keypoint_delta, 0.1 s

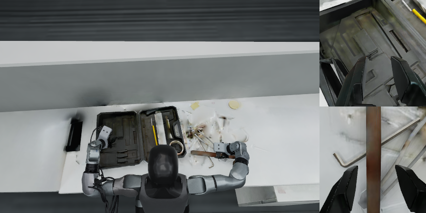R 354 1074 326, -45 89 11, 13 -6 99, 51. L -248 1002 392, 35 69 63, 89 -3 -46, 31. Camera 1144, 2 86 51, 100 -2 0

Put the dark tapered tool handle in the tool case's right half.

R500500500501500505499500496 L494495499491502503498499499
